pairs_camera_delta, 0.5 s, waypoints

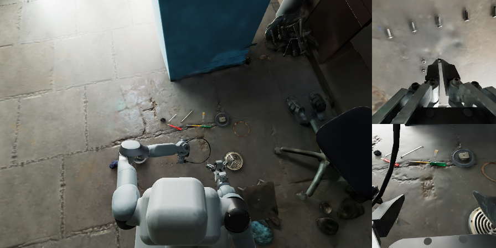R 197 229 1324, -10 -57 82, 99 -14 3, 101. L -22 251 1522, 1 32 95, -99 -16 6, 6. Camera 1554, 0 -33 -94

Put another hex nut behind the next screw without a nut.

L: position x=-37 y=+50 z=-10 rotation rx=-0.2 ry=-0.3 rz=+0.3 grip=-4
